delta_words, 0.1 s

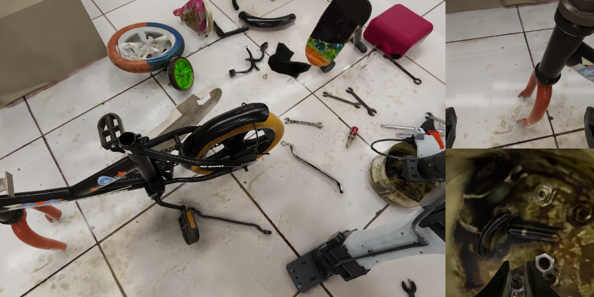R 511 669 226, 0 99 16, 100 1 -5, 13. L -406 398 -19, -37 54 75, 89 0 45, 98. Camera 702, 0 91 42, 100 0 0

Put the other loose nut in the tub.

R right 1 up 2 close 6 L right 0
